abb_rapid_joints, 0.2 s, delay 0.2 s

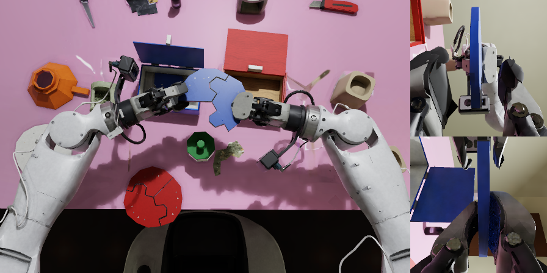R joints -62 -56 55 -75 -142 12 -60, 427 -56 182, 18 98 0, 0 0 100, 7. L joints 69 -66 -63 -75 -29 -14 -49, 460 57 178, 41 -91 0, 0 0 100, 37. Camera 229 3 925, 17 0 -98, 2 -100 0
T_ROB_R: MoveAbsJ [-62.0,-56.4,54.9,-75.0,-142.1,12.1,-59.8], vmax, fine, tool0;
T_ROB_R: g_MoveTo 7.3;
T_ROB_L: MoveAbsJ [68.7,-65.7,-62.8,-75.4,-29.4,-14.3,-49.3], vmax, fine, tool0;
T_ROB_L: g_MoveTo 36.8;

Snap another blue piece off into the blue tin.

T_ROB_R: g_MoveTo 0.0;
T_ROB_L: MoveAbsJ [67.2,-67.3,-61.9,-74.0,-28.4,-14.0,-48.5], vmax, fine, tool0;
T_ROB_L: g_MoveTo 36.2;
